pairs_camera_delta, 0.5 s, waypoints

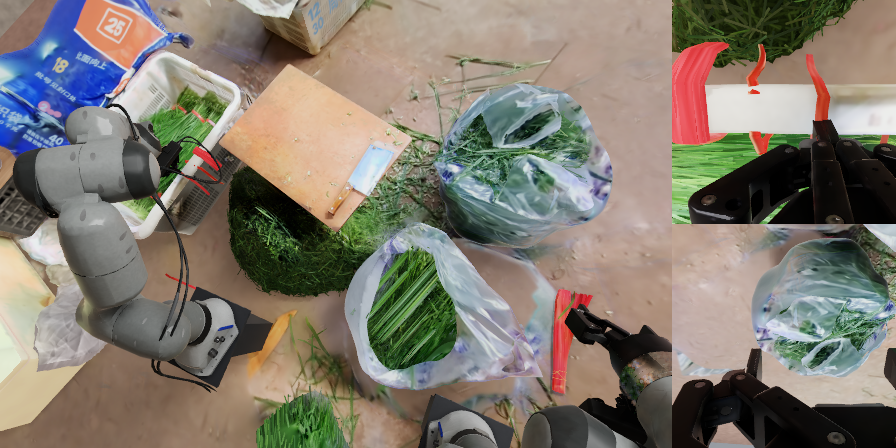R 444 154 571, 33 -21 92, -91 -32 26, 88. L -572 -192 1270, 18 26 95, -54 83 -13, 1. Camera 1444, -17 -26 -95

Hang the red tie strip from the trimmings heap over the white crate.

L: position x=+1 y=+1 z=+6 rotation rx=+0.1 ry=-0.6 rz=+0.2 grip=-1
